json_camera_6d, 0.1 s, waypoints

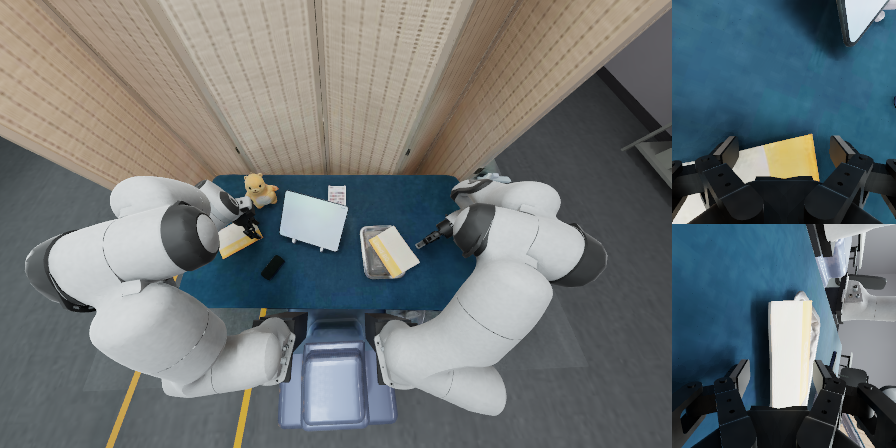R 378 98 853, -78 57 27, -41 -13 -90, 60. L -383 31 924, 30 50 81, 36 73 -58, 85. Camera 884, -1 -38 -93
{"right": {"position": [0.378, 0.098, 0.853], "rotation": [0.481, 0.809, -0.337, -0.408, -0.134, -0.903], "gripper": 0.060}, "left": {"position": [-0.383, 0.031, 0.924], "rotation": [0.881, -0.471, -0.038, 0.364, 0.728, -0.581], "gripper": 0.085}}

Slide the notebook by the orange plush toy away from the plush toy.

{"right": {"position": [0.378, 0.098, 0.853], "rotation": [0.484, 0.809, -0.334, -0.412, -0.126, -0.903], "gripper": 0.060}, "left": {"position": [-0.405, 0.037, 0.927], "rotation": [0.850, -0.524, 0.047, 0.413, 0.608, -0.678], "gripper": 0.085}}
